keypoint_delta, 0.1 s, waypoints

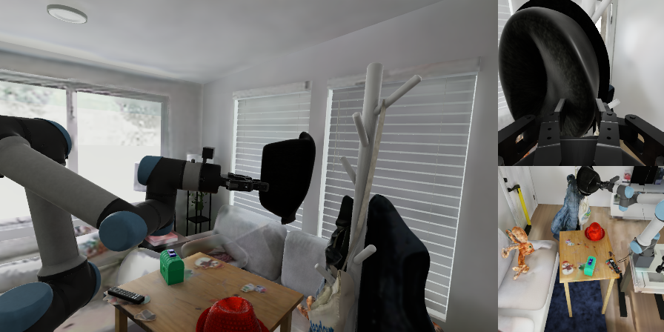R 36 117 686, 99 10 8, 8 0 -100, 34. Camera 608, 0 10 100, 100 -5 0

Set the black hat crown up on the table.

R474497503503502467497502534
